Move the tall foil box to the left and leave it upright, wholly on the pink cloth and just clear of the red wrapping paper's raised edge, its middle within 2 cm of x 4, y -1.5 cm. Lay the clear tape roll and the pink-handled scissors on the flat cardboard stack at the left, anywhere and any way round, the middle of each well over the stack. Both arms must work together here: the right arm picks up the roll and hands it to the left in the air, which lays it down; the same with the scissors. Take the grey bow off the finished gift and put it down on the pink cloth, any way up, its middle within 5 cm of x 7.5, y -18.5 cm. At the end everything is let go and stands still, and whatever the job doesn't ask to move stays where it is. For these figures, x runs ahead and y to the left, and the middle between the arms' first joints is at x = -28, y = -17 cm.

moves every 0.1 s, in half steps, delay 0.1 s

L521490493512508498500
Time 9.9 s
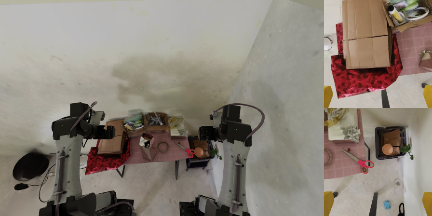C548 R559643335501587549600501496094 L420644340502589546600499497094

L544482485526514496500
L577492473532524495500
L601504461531532493500
L613526459525534492500
L616540461523532491500
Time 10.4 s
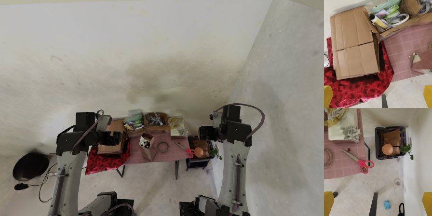C548 R559643335501587549600501496094 L432645337510580559599500483094

L616546465521528491500
L612548465519524491500
L601546473515518492500
L588546479511510492500
L563538491507502495500
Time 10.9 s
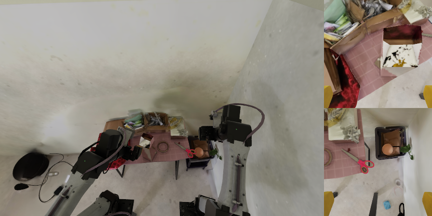C548 R559643335501587549600501496094 L458655330532570564590499456094

L542530496504498497500
L516528502499494504500
L504532501491494509500
L498522502495496507500
L498514500497498505500
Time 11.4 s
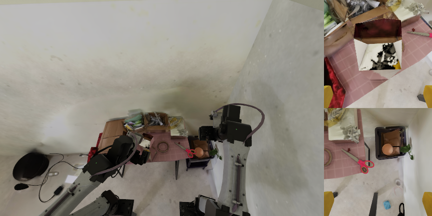C548 R559643335501587549600501496094 L466661328533570564589499455094

L500506498
hold
hold
R482502503510500497500 L512506512504498497500
R467502507519498493500 L524514527505498495500
R441532509520496497489 L522530543504496497500
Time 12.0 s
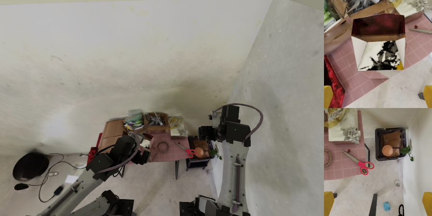C548 R557644336501586551600500498094 L467663330532570564590499456094

R429556510518496501489 L515546548500494500500
R419586514513494504486 L515556546496498503500
R418600518511494506491 L517558544496504503500
R416604518511494506487 L515542536
R415600516511496506491 L512536529498506502500
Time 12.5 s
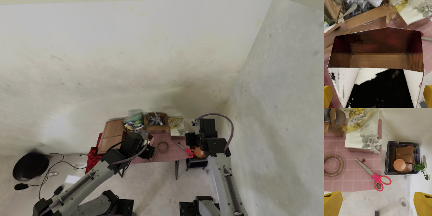C548 R540659342495578563600499509073 L472673340531569565590499457094

R414612519507496505487 L509528509496504503500
R416626520500496502491 L505520495495500505500
R418628518500496502487 L503510492
R419628516502494500491 L501506496
R425610513506494501488 L502504500500500500464
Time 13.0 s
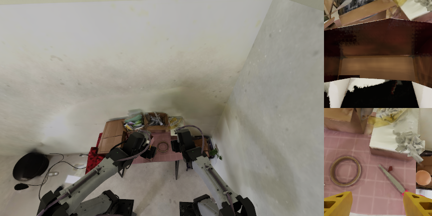C548 R519684348486573567598501520051 L473677341530572563590500457094

R429600512506496501492 L502502500500500500464
R449578507502498500493 L502504498500500500484
R464560503502500498500 L502504500500500500493
R484530502 L502504500500500500493
R496514499 L502504500500500500493
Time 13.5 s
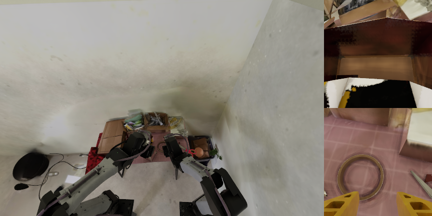C548 R506701350481570569596500527039 L473677341530572563590500457066

R510510497496504499500
R516514496494500499500
R514512496494500499500
R508508497
R503508495
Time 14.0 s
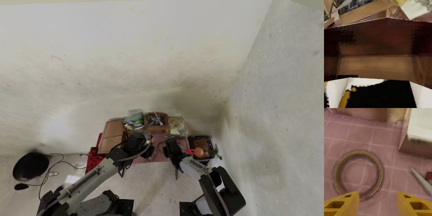C548 R507703350482571568597499526039 L473677341530571563590500457066

R502506498
R502506498
R502506498
R502506498
R502506498
R502506498
R502504498
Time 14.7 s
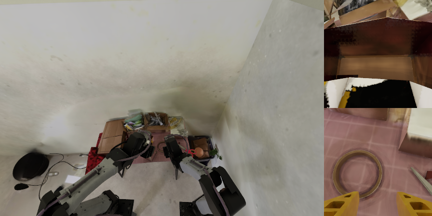C548 R507703350482571568596499526039 L473677341530571563590500457066

hold
hold
hold
R491492534507500503500 L491458509504506497490
R478482570513500506500 L483414521509510495490
R475492580513500506500 L477414526509530495490
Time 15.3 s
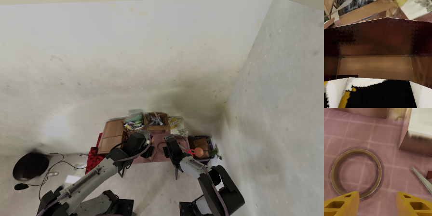C548 R507705351482572567596499526039 L472677341530572562590500456066

R473494579513500506500 L479422533514550496490
R480504557511498504500 L484436529518570495490
R484508545508498503500 L491446520518582497490
R485506539508498503500 L494444515521590495490
R483504539509500505500 L497438519525594492490
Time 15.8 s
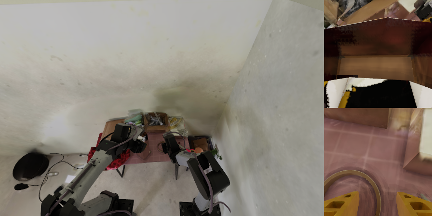C548 R505711360481570569596499526039 L463675346544575549577497436066

R496522511498500500500 L497434521529594490490
R509540480487500494500 L496432525532594487490
R508526483489500496500 L494434527536588487490
R508524483491500495500 L490436532542582486490
R505514491493500497500 L482448527542564486490
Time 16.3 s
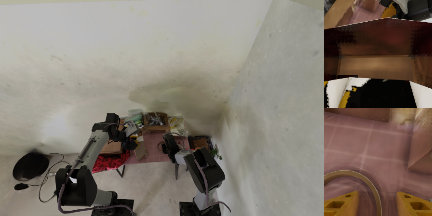C548 R505715361482571568596499527039 L457675347564575517538489408066

R501506496498500498500 L471458524541546488490
R501506496 L479458521537528491490
R503506495 L491456520531518491490
R503506495 L507468507517512493490
R503506495 L516484496506508497490
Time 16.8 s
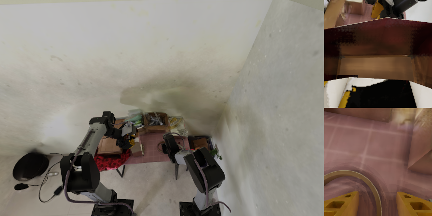C548 R505715361482571568596499527039 L453675349569572510516497401066

R503506495 L514484496503504495490
R503506495 L510484499
R503506495 L506482499503502495490
R501506496 L506480501503502495490
R501506496 L506478501505502495490
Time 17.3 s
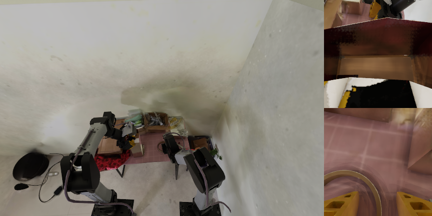C548 R505715361481571568596499527039 L454676348569572508515497401066

R501506496 L507478503505502495490
R501506496 L507478503505502495490
R501506496 L507478503505502495490
R501506496 L507478503505502495490
R501506496 L507478503505502495490
R501506496 L507478503505502495490
R501506496 L507478503505502495490
R501506496 L507478503505502495490
R499504496 L505480507507502495490
R501504496 L505480507507502495490
R499504496 L505480507508502497490
R500504498 L505480507508502497490
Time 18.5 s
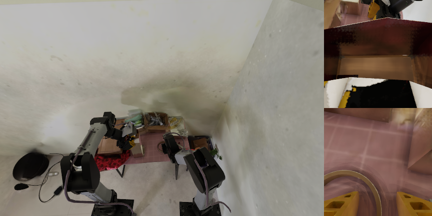C548 R505715361481571568596499527039 L454676347569572508515496401066

R500504498 L503480508508502497490
R500504498 L503480508508502497490
R500504498 L503480508508502497490
R500502500 L499488510508502497490
R500500500 L498498514508502497490
L496506515508502497490
L494514515506500497490
R500500502500500500462 L496510511
R500500502500500500462 L497508505
R502500502502502500487 L496508503
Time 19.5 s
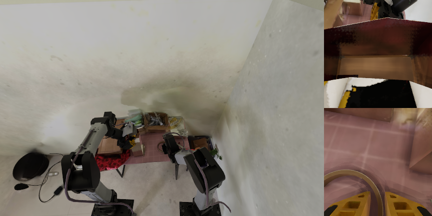C548 R504715361481571568596500528011 L454677349569572509514498401066

R502502502500502500493 L496506503
R504504499500502498493 L496508503
R504502499500502500493 L496508503
R502504500 L496508503500500498530
R504504499 L496508503500500498530
R502504500 L496506503500502498517
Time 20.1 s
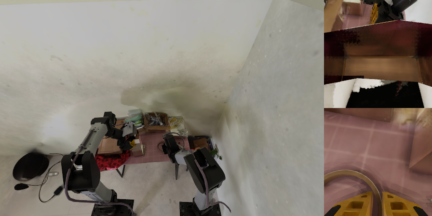C548 R504715361481571568596500528008 L454677349569571509514498401085

R502504500 L496506501
R504504499 L496504503
R504504499 L496502503
R502504500 L496502503
R502504500 L496502503
R502504500 L496502503
R502504500 L496502503
R504504499
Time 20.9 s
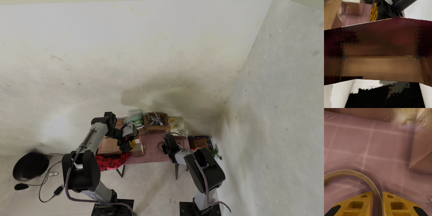C548 R504715361481571568596500528008 L454677349570571508513498401094

R502504500
R502504500
R502504500
R504504499
R502504500
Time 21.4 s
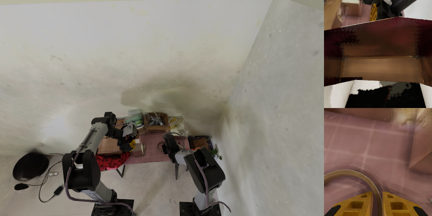C548 R504715361481571568596500528008 L454678349570571508513498401094

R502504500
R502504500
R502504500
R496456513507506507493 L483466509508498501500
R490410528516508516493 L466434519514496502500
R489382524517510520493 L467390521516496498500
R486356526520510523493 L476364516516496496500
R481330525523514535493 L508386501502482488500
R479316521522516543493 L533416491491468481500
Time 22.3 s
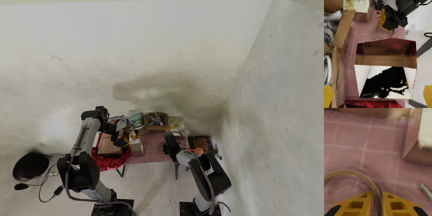C548 R506709358482574565597502524006 L449662350571569512517500402094

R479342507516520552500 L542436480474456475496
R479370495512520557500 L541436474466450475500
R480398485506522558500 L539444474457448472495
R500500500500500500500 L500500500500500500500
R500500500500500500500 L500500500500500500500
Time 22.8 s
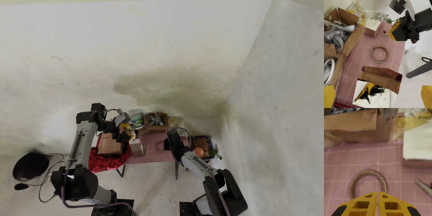C548 R505692355475568569597523513000 L453651349574563523540485410088

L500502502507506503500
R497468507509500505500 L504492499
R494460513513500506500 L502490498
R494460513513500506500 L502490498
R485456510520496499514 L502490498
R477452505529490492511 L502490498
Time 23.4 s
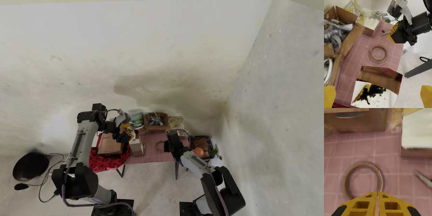C548 R506697354477573565597520512002 L453653349575563521539484409088

R478460499532486481525 L504490497
R480466489532480473518 L502490498
R487468494529482476518 L502490498
R492466497527486480509 L502490498
R491458505523492489500 L504490497
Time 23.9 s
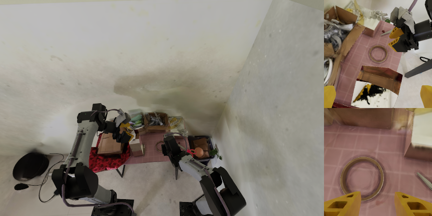C548 R504699351480569569597505523036 L453653349575563521539484409088

R491456507520494495500 L502490498
R497466508512498500500 L502492498
R503480508505498503500 L502492498
R503478508505500505500 L502492498
R497476507505498505500 L502492498
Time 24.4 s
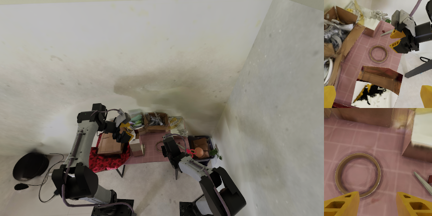C548 R505700350482570569597499526038 L453653349575563521539485409088

R491472507507496505500 L502492498
R489470508507496507500 L502492498
R489468510509498507500 L502492498
R489468510509498507500 L502492498
R490468512509498507500 L502494498
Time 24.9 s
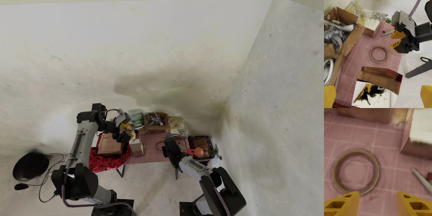C548 R505701350483571568597499526038 L453652349575563522539485409088

R490468512509498507500
R490468512509498507500
R489468510509498507500
R490468512509498507500
R490468512509498507500
R489468510509498507500
R476462544516498510500
R461454578522498515500
R459474591518496512500
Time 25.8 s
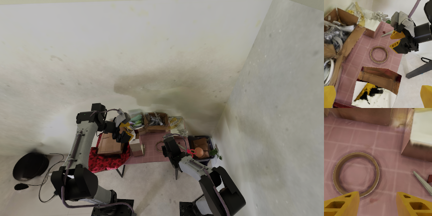C548 R505701352482569570597500526038 L453652349575563522539486409088

R462492584513496508500
R469500563511494506500
R473500550509496507500
R476494544511496506500
R476490546513496508500
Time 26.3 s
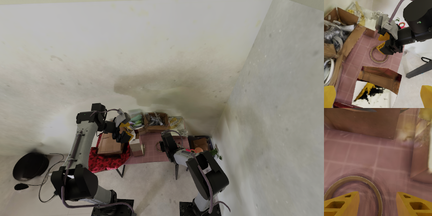C548 R501708362481568571597500526038 L453652349574563522539486409088

R490510516502496502500
R502532486489496496500
R500518486492498497500
R497506494
R491486507505498505500
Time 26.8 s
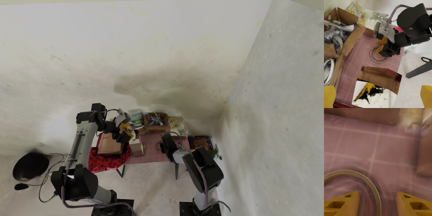C548 R502714362482572567596499527038 L453652349574563522539486409088

R488472514509498507500
R488474514509498507500
R488474514509498507500
R490474514509498505500
R490476512509498505500
R490476512509498505500
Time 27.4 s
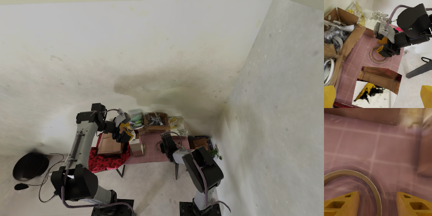C548 R502714362482572567596500527038 L453652349574563523539486409088

R490476512509498505500
R490476512507498505500
R490478512507498505500
R490476512507498505500
R490476512507498505500
R490476512507498505500
R490476512507498505500
R490476512507498505500
R488470514509498505500
R488464514509498507500
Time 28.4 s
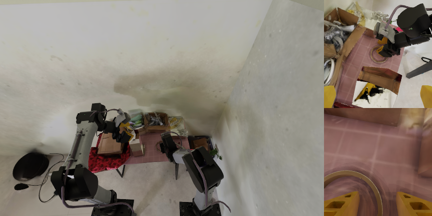C548 R501714362481571568596500527038 L453652349574563523539486409088

R488464514509500507500
R488464514509500505500
R490466516509500505462
R490468514509500505462
R490468514509500505487
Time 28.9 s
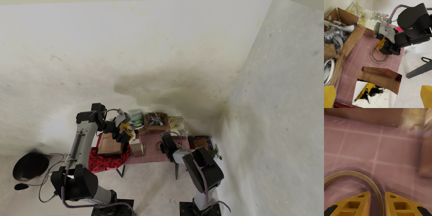C548 R501713362480571568596501527010 L453652349574563523539486409088

R492472511507500505500
R492472511507500503500
R492472511507500503500
R492472511508500503496
R490472514509500505496
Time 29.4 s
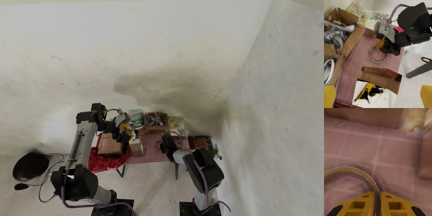C548 R501713362480571568596501527006 L453652349574563523539486409088

R490472514509500505496
R490472512507500505496
R492472511507500505496
R492472511509500505496
R492472511508500503496
R492474511507500503496
R492472511507500505496
R490472512507500505496
R492472511507500505496
R492472511507500503496
R492472511507500503496
R492472513509500505518
R490472514509500505518
R492472513509500505512
R492474511507500503500
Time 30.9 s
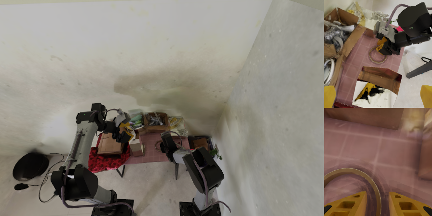C548 R501713362480571568596501527022 L453652349574563523539486409088

R492474511507500503500
R492472511507500505500
R492486513507500503500
R492500513506500501500
R493506509502500500500
R498520498
R497516496
R498510498
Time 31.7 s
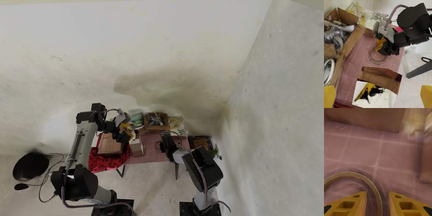C548 R500713363480569569596501527022 L453652349574563523539486409088

R496502503
R495496505502500500500
R493496505
R495496505
R495496505502500500478
R495496507502500500478
R495496505502500500494
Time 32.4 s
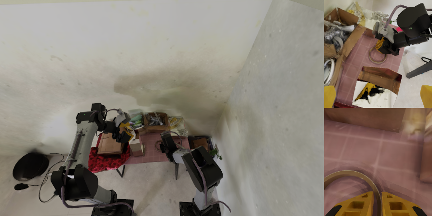C548 R500713363480569569596501527007 L453652349574563523539486409088

R495496505502500500495
R495496505502500500495
R495496505
R495496505
R497496507
R499496506
R497496507
R497496507
R497496507
R499496506
R499496506
R499496506
R499496506
R499496506
R499498504
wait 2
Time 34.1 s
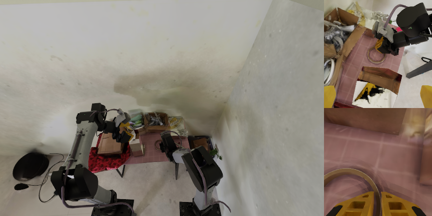C548 R500713364480569569596501527006 L453652349574563523539486409088

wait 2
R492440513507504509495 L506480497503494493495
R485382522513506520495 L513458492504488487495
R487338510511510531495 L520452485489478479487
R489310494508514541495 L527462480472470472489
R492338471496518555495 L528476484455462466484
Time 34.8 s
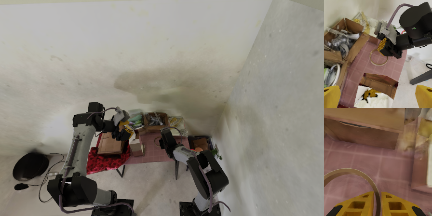C548 R500700365479568570597505524003 L455644349575559531545489411075

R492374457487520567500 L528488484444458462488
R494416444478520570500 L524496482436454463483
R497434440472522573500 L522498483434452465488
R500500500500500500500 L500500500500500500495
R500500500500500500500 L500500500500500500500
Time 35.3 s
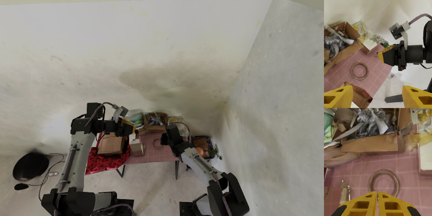C548 R499679357467564569592537511000 L459637346577551537559461429050

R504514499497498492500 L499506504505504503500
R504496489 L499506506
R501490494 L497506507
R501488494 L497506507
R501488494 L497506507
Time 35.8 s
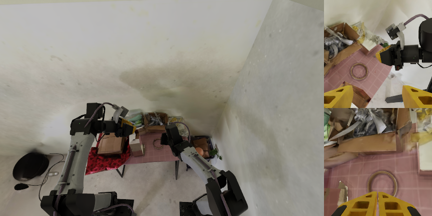C548 R500681358468566568593534510000 L460637346578551537559463428050

R492498489504506497514 L500490502497494494500
R482508484507512491508 L506474497498490488500
R478536477505518479516 L511470490485482480500
R490568473501526467511 L517474479470476472500
R508598469496530458519 L519488481452472464500
R521610463493534453513 L520504485442468462500
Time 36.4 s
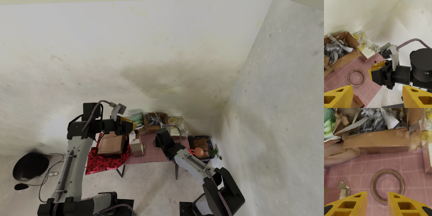C548 R493685355478566572597524508024 L461630346578545544562457434050

R522580473497530462511 L519514489435466459500
R520548483502528471506 L521516489433466457500
R520520495504522483500 L519516489431466456500
R516504500505514491500 L519518489431468456500
R522506501499508496500 L517522491429468456500
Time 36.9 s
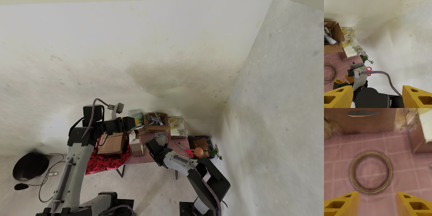C548 R493697351501570572600502496038 L465627344580538546556425464050

R530518496493504495500 L517524491429470456500
R525518494493502497500 L517524491429470456500
R521518493493502497500 L517526491429472456500
R517518489493500497500 L517530493429472456500
R515518490493500497500 L516534496429474456500
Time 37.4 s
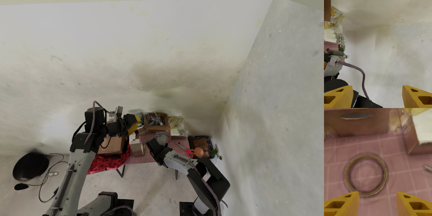C548 R495697352503569572600501494038 L469626342583530547534406501050

R515518490493500497500 L514538496429476458500
R515518490493500497500 L512538496431478459500
R515518490493500497500 L510536499442480466500
R515518490493500497500 L508532499452484475500
R514518488495500497500 L503548508456488486500
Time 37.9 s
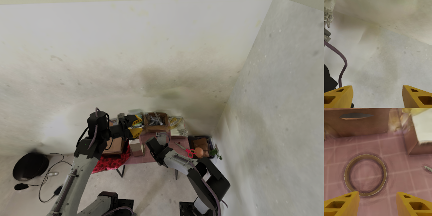C548 R495698352504570572600501494038 L472627341585524547507406534050

R510514488 L503564518459490496500
R507508493 L501562518470494500500
R502502498 L500556516476494501500
R504502497 L499546510484496502500
R504502497 L499540508486496502500
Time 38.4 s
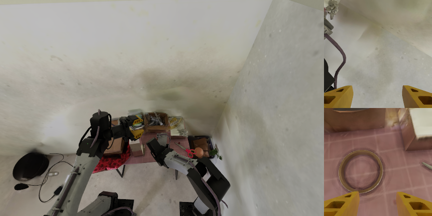C548 R496699351505571571600500494038 L473630342585526546501412547050

R502502498 L499540508488496504500
R504502497 L499538508488496504500
R504502497 L499538508488498504500
L499536506488498504500
R504502497 L499536508490498503500
R504502497 L499536506490498503500
L499536506490498503500
L499536508490498503500
